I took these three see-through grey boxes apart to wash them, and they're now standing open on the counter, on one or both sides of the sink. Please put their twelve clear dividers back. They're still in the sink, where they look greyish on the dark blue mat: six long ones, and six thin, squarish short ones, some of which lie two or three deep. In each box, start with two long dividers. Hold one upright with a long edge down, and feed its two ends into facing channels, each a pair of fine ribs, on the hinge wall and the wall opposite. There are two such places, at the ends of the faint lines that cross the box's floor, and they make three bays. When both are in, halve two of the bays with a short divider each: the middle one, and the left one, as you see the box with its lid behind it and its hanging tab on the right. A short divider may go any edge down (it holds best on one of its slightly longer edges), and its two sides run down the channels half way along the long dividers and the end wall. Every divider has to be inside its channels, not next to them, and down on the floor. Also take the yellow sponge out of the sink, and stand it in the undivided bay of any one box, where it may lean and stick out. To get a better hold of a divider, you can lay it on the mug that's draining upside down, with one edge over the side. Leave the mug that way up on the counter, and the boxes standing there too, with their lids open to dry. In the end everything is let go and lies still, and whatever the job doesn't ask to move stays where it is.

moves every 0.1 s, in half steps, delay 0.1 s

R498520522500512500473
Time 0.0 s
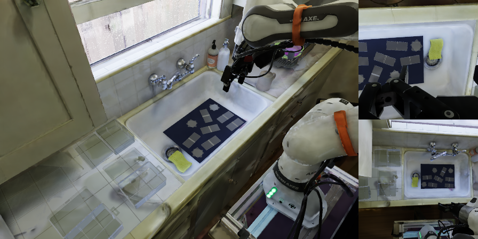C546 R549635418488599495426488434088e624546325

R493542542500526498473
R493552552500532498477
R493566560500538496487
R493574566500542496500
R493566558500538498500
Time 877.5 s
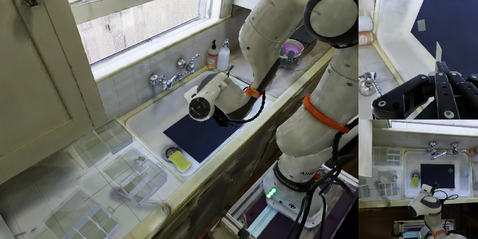C546 R530681439517569570485572433001e579539367

R457490443490488504499
R455490443490488504499
R453490439490488504499
R444492431488484504499
R455490445492488502499
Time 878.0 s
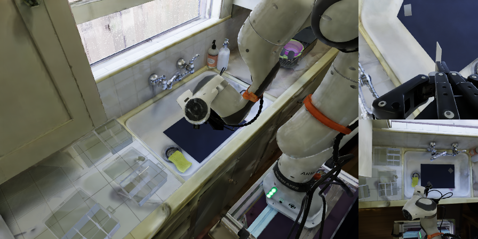C546 R520681430509574567491567427001e579538363

R451490445492488502499
R447490443490488502499
R435490435486484504499
R447490449490488504499
R443490449490488502499
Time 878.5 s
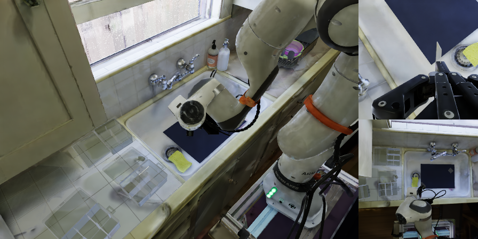C546 R510681419502578562499562422001e579538361

R441492445490488502499
R431492434486486502499
R443496447490488502499
R441498445488488500499
R439502441486488500499
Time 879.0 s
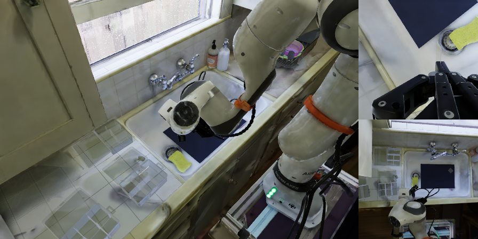C546 R499679408495582558508558419001e578538359

R430504432482486500499
R441506445486490500499
R439506443486488500499
R437508439484488498499
R430508428482484498499
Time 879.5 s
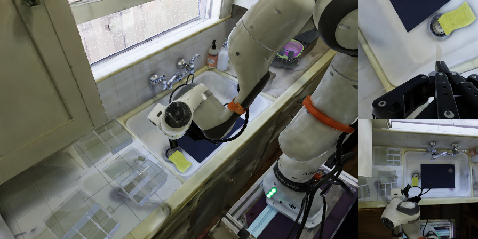C546 R489678399491585551516552416001e575539361

R443508443484490498499
R441508441484488498499
R439508437484488496499
R432508426484486496499
R445508439486490496499e466514515
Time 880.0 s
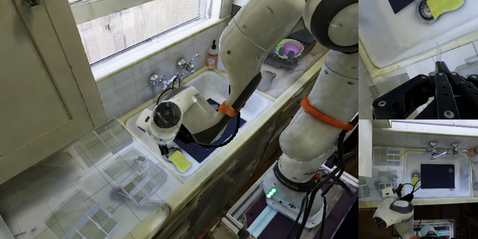C546 R478678388486589543527545415001e572540364

R445510437486490494499e464516515
R445510435486488494499
R440510429486486492499
R453510447488490494499
R453512445488490492499
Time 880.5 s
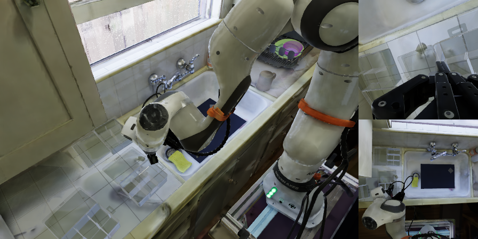C546 R468678375483592535536538415001e567542366

R451514439488490490499
R444514427486486490499
R455514439490490490499
R455514435488490490499
R456516431488490488499
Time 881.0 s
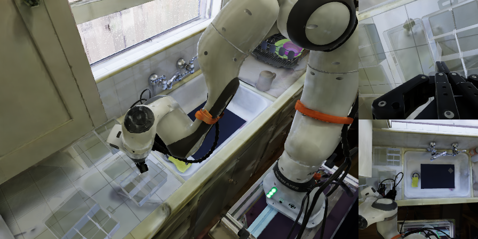C546 R460679365483595528546532417001e561546369

R450516421486486488499
R459514435490490488499
R460516431490490488499
R458518427488490486499
R452518417488486486499
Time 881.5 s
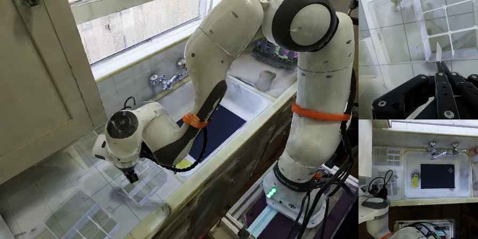C546 R452679355484596521554527420001e555550372

R462516433490490488499
R462518429490490486499
R462520425488488486499
R456520415488486484499
R466518431490490486499
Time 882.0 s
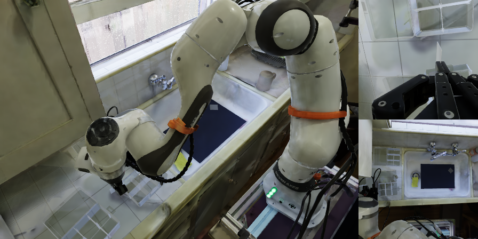C546 R444679341486598513564519426001e547556374

R466520427490490486499
R464522423490488484499
R458522413490486482499
R468520429492490484499
R466526425490488484499
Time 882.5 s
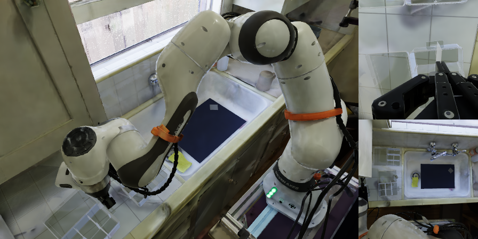C546 R436680328490599508572513432001e539563373

R466528425490488484499
R466530427492488484499
R470534431492490484499
R475538439494492484499
R481538450494494486499
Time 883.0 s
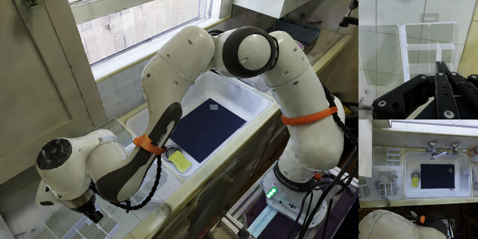C546 R430682317494600503579506439001e531572371

R487538460496496486499
R493538470498498488499
R499536476498500490499
R500536482500500490499
R502536484502500490499
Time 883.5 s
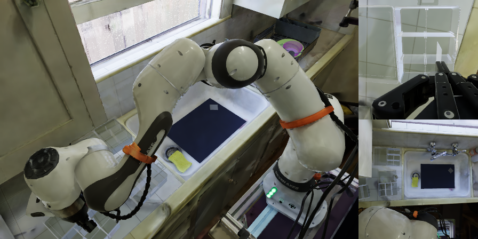C546 R427685313496600499581503441001e527578369

R502538486502502492499
R504536488502502492499
R506530490504502492499
R504526492504502494499
R504522494504502494499
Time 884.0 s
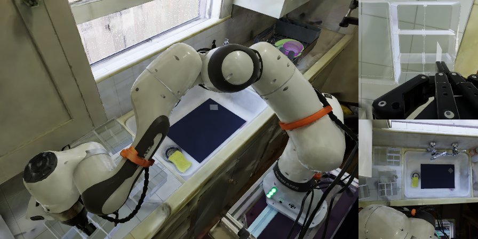C546 R427688311498600498581501441001e526580369

R506520496504502494499
R506520496504502494499
R506518494504502494499
R506512494
R504504496
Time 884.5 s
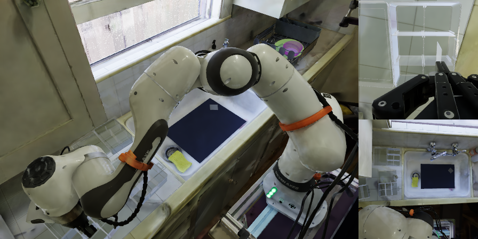C546 R427690311500600501581501441001e525581367

hold
R500496504
R500498504
hold
hold
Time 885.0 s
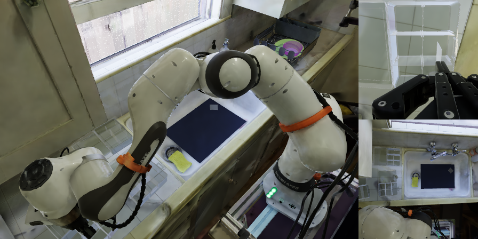C546 R427690311500600501581500441001e524582366

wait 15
R492498506
R486500514502498502499
R484500516
R480502518
R476502517504496504499
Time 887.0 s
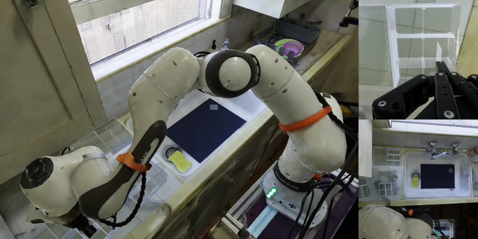C546 R427690312501600501580500440001e524582367

R474504517504496504499
R474504515504494504499
R476506513504494504499
R476510511504494504499
R478512509504494504499
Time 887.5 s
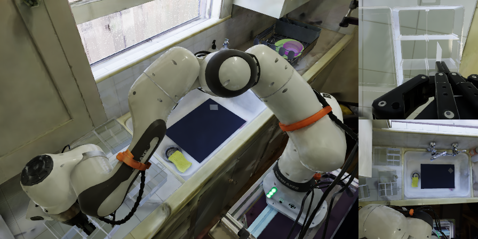C546 R426690314500600501580500439001e525582367

R478516509504494504499
R478514507504494504499
R478514506502494504499
R478510504502494504499
R478510502502494504499
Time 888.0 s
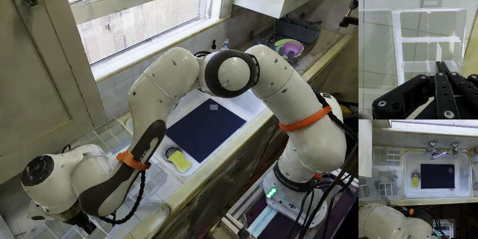C546 R427691314500600502580501439001e524582367

R476508503502494504499
R476508503502494504499
R478508502502494504499
R484508498
R490504496
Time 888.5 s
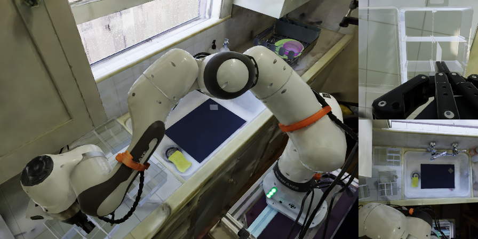C546 R424692315499600502581502441001e524583367

R496502496
hold
hold
R502498504
R502498504
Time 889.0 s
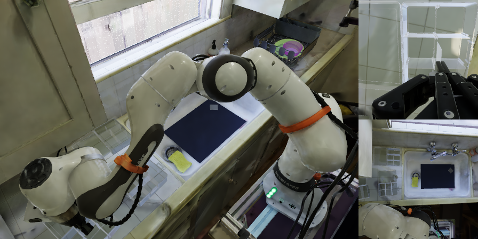C546 R423693315498600503581503442001e523584366

R504498502
R504498502
R504498502
R504498502
R504498502
R504498502
R504498502
R504498502
R504498502
R504498502
R504498500
R504498500
R504498500
R506500500
R506502500
R506502500
R504504500
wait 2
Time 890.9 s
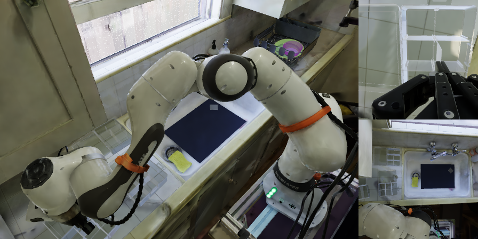C546 R424693315499600503581503442001e523584366

hold
hold
hold
hold
hold
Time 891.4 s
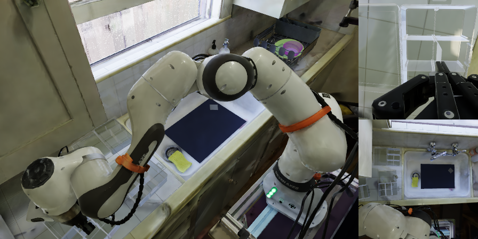C546 R424693315499600502581503442001e523584366

hold
R498500500
R496502500
R496502500
R496502500
R496502500
R496502500
R496502500
R496502500
R496502500
R496502500
R496502500
R496502500
R496502498
R496502498
R498502498
R498502498
R498502498
R498502496
R498502496
R500502498
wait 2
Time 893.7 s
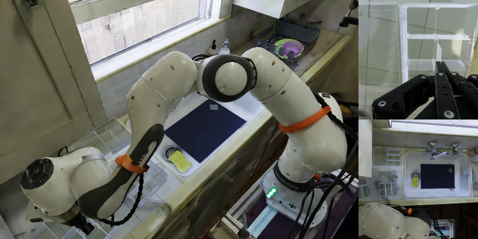C546 R424694315498600503581503442001e523584366

hold
hold
hold
hold
hold
hold
hold
hold
hold
R504500502
R504500502
R504500502
R504500502
R504500502
R504500502
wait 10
R500492500
R500488500
R500488500
R500490500
R500492502
R500494500
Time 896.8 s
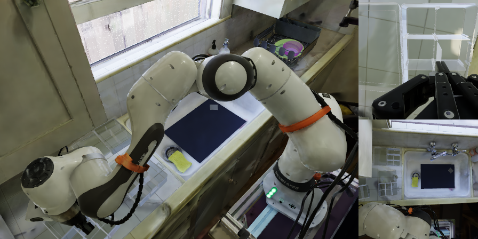C546 R424693315498600502581503442001e523584367

R500496502
R500496502
R500496502
R500496502
R500496502
R500496502
R500496500
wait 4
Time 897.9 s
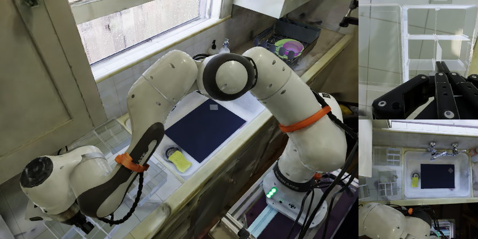C546 R424692315498600503581503442001e524584367

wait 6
R500504502
R500506502
R500508502
R500510500
R500510498
R500508498
